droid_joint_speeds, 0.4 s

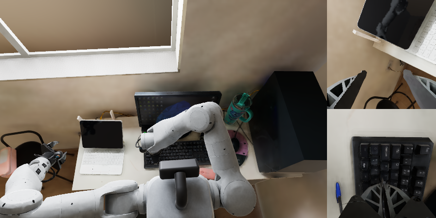R joints 25 -104 -43 -102 118 43 -3, 257 84 59, 0 -4 -100, 100 0 0, 0. L joints 75 33 -15 -95 -35 -32 -1, 294 592 177, 70 -5 -71, -67 -38 -64, 70. Camera -48 47 1176, 48 -2 -88, -5 -100 -1

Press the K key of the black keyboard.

[0.18, 0.46, -0.24, -0.55, -0.27, -0.21, -0.01, 1.00, 0.00, 0.00, 0.00, 0.00, 0.00, 0.00, 0.00, 0.15]
